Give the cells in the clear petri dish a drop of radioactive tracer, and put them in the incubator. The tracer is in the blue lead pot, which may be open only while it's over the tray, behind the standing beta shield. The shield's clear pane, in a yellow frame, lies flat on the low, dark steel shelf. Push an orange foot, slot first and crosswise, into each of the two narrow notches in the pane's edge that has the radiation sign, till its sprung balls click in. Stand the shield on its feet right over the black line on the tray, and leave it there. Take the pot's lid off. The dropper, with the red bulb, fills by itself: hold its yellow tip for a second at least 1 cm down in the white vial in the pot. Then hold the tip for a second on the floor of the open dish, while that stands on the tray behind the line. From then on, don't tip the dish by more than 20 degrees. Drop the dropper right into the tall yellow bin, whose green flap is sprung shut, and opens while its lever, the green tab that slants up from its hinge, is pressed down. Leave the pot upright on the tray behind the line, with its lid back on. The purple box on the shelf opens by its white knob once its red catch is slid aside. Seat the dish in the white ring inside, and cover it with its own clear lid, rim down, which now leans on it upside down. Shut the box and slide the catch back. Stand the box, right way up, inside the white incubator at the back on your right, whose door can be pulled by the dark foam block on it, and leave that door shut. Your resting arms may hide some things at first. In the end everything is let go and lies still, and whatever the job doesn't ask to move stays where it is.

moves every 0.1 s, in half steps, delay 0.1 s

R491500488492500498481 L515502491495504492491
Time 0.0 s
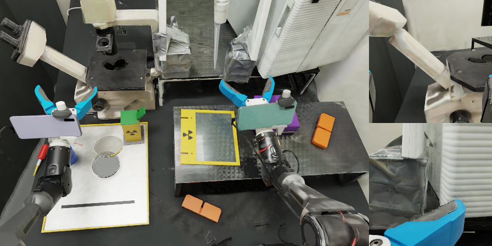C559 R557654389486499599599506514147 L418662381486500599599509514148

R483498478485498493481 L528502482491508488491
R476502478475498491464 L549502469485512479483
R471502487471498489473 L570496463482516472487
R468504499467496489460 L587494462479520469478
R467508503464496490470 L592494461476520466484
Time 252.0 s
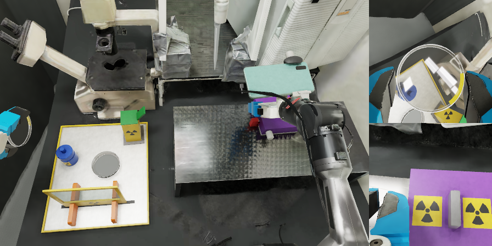C559 R562658361494577563600501509006 L394660339486571569536439570097

R539500433505500489513
R535506432503500488514
R530504436504500490513
R526498446505500491507
R522498457502500492500
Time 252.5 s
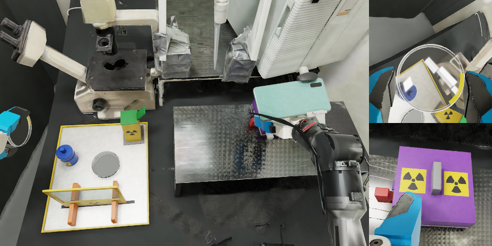C559 R569655348499573568599493509044 L394660339486571569536439570097

R512510470
R506520478
R506526483
R505522489497500498500
R504514493
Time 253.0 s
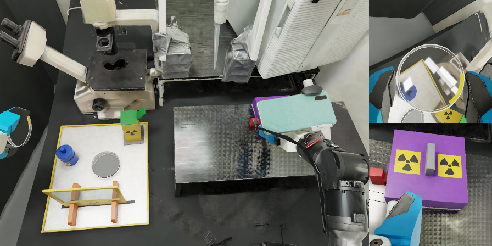C559 R572658343501574568599491509044 L394660339486571569536439570097

R504508498
R504508498
R504510498
R507510497
R506504499
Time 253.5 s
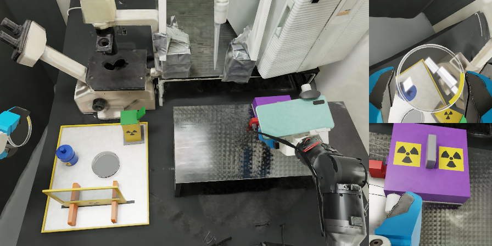C559 R572660341501574567599490509044 L394660339486571569536439570097

hold
hold
hold
hold
R501510506501498498500
R503520507500498496500
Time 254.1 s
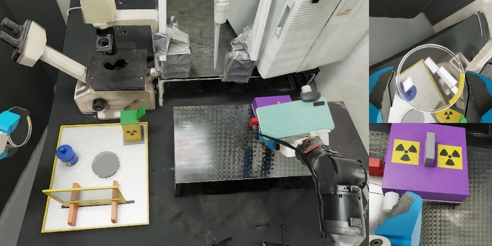C559 R573661341502574568599490509044 L394660339486571569536439570097

R506530509500496496500
R506532509501496494500
R506528509501496494500
R504524509500496496500
R501512506500496496494
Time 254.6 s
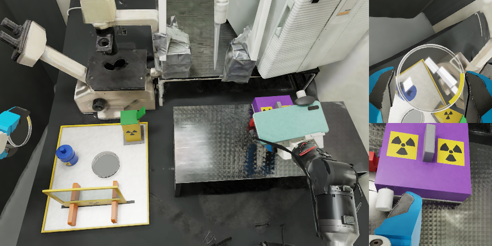C559 R574667343502573568599487510044 L394660339486571569536439570097

R500506504501498498494
R499504502500500500488
R499502502500500500488
R499502502500500500488
R497502501500500500488
